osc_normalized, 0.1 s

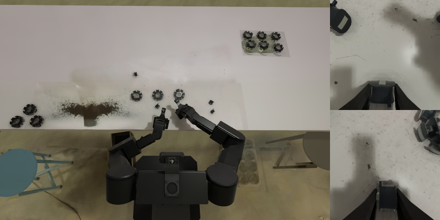R 467 -78 20, 38 31 -87, 63 -78 0, 25. L 392 40 22, 48 -11 -87, -22 -98 0, 30. Camera 56 29 1194, 33 0 -94, 0 -100 1

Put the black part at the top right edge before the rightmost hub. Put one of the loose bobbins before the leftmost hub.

[0.004, -0.004, 0.038, 0.000, 0.000, 0.000, 1.00, -0.001, 0.016, 0.049, 0.005, 0.016, 0.001, 1.00]
